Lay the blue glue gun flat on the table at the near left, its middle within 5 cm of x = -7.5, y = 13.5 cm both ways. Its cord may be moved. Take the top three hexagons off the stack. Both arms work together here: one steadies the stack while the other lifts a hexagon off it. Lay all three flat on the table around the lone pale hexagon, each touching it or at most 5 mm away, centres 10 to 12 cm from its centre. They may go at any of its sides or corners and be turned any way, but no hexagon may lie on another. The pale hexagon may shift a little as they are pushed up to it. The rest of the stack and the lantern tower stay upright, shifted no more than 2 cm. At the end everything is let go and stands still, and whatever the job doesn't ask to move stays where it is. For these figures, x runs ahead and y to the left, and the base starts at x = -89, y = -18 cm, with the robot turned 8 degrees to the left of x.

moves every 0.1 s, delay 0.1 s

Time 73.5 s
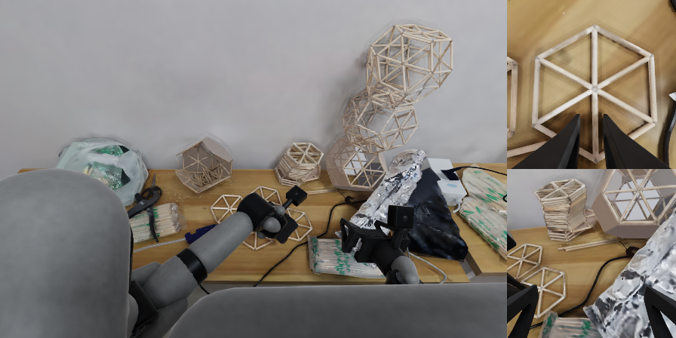C545 R562627337485535593598520508090e599584219 L522659352539586533567498426019e452593276

L496462497
L489456495
L481455493
L480455491
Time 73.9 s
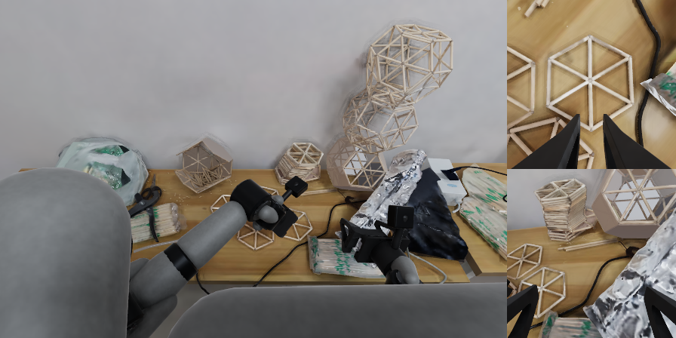C545 R562627337485535593598520508090e599584219 L520645350540586532566497425019e447592275

L485466492
L491477494
L496489496
L498496498
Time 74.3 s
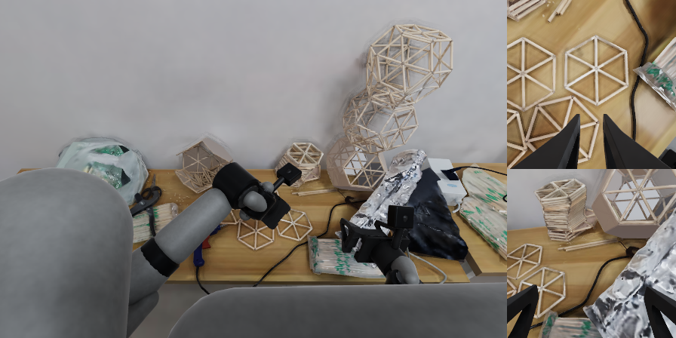C545 R562627337485535593598520508090e599584219 L514633347540586533566498425019e442590273

L501497499
L501497499
L501497500
L501497500
L501498500
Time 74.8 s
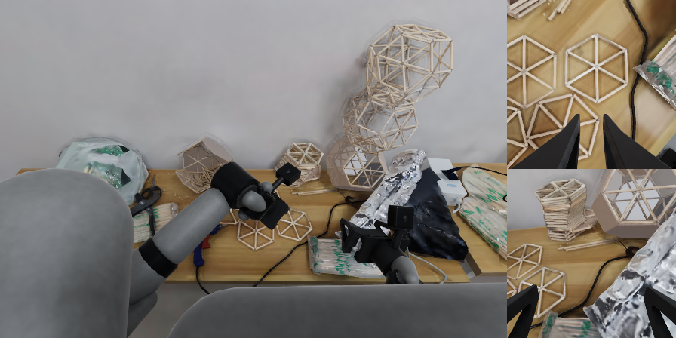C545 R562627337485535593598520508090e599584219 L514632347540586533566498425019e442589273

L501498500
hold
hold
hold
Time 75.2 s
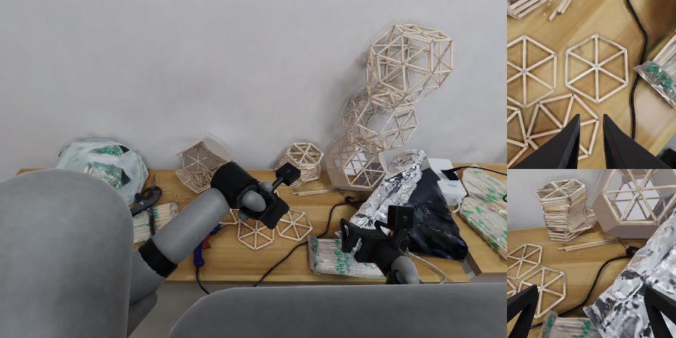C545 R562627337485535593598520508090e599584219 L514632347540586533566498425019e442590273

hold
hold
hold
hold
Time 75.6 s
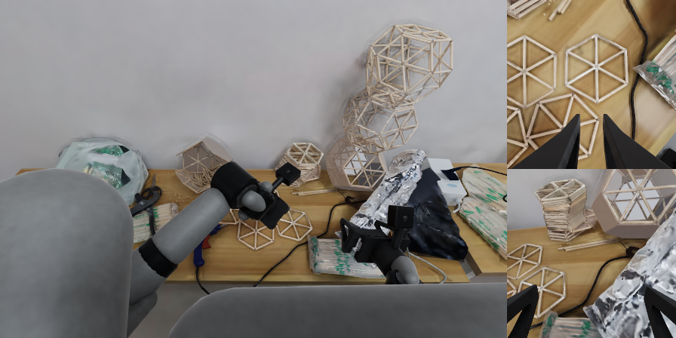C545 R562627337485535593598520508090e599584219 L514632347540586533566498425019e442589273

hold
hold
hold
hold
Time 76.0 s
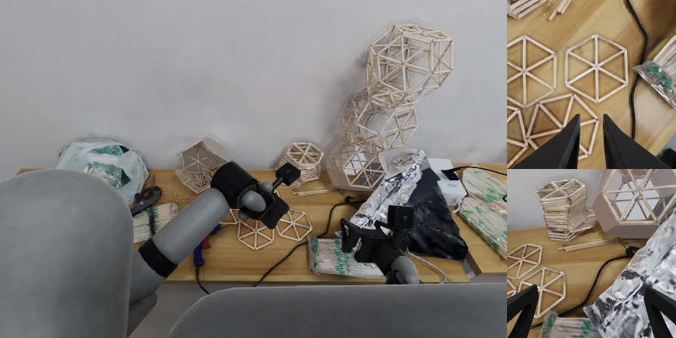C545 R562627337485535593598520508090e599584219 L514632347540586533566498425019e442589273

done
